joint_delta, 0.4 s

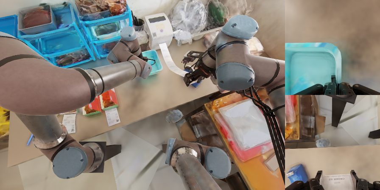R joints 78 -110 119 -98 -90 -28, 360 -245 250, 0 1 -100, -29 96 1, 56. L joints 55 -63 103 -138 -98 -51, 575 17 61, 6 -20 -98, -27 94 -21, 4. Camera 81 16 777, 37 -1 -93, 0 -100 2

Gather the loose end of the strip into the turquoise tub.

R547629210659501547460 L500500500500500500496
